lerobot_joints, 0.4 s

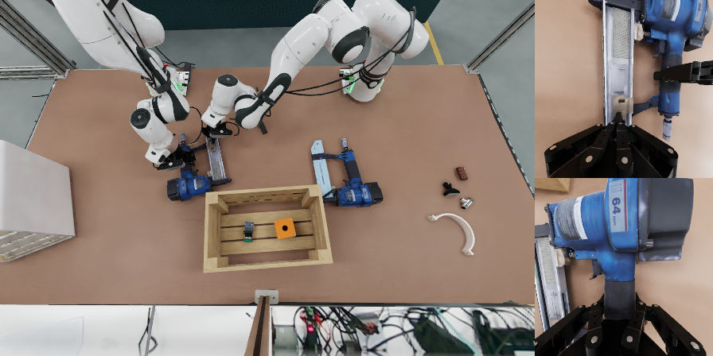R joints 14 15 6 -149 9 168 -3, 426 -370 19, 6 7 -100, 26 -96 -5, 55. L joints -62 57 -9 -77 22 157 -98, 301 -254 32, 18 -38 -91, 21 -89 41, 0. Camera 824 27 937, -34 -2 -94, 0 100 -2
{"right_j1.pos": 13.6, "right_j2.pos": 14.6, "right_j3.pos": 6.3, "right_j4.pos": -148.7, "right_j5.pos": 8.5, "right_j6.pos": 167.9, "right_j7.pos": -2.9, "right_grip.pos": 61, "left_j1.pos": -62.3, "left_j2.pos": 57.4, "left_j3.pos": -9.3, "left_j4.pos": -76.9, "left_j5.pos": 22.1, "left_j6.pos": 157.2, "left_j7.pos": -97.7, "left_grip.pos": 0}

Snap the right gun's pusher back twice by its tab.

{"right_j1.pos": 13.7, "right_j2.pos": 14.8, "right_j3.pos": 6.3, "right_j4.pos": -148.3, "right_j5.pos": 8.6, "right_j6.pos": 167.9, "right_j7.pos": -2.2, "right_grip.pos": 15, "left_j1.pos": -60.9, "left_j2.pos": 54.8, "left_j3.pos": -10.2, "left_j4.pos": -76.9, "left_j5.pos": 21.5, "left_j6.pos": 155.0, "left_j7.pos": -96.5, "left_grip.pos": 0}
